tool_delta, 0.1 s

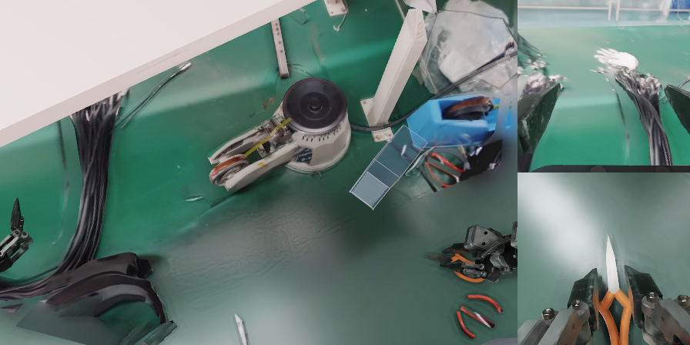R 357 1158 241, -52 85 12, 22 0 97, 26. L -429 938 282, -11 28 95, 99 -2 12, 88. Camera 1174, 0 94 34, 100 0 0

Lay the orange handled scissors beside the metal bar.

R497500504500500500502
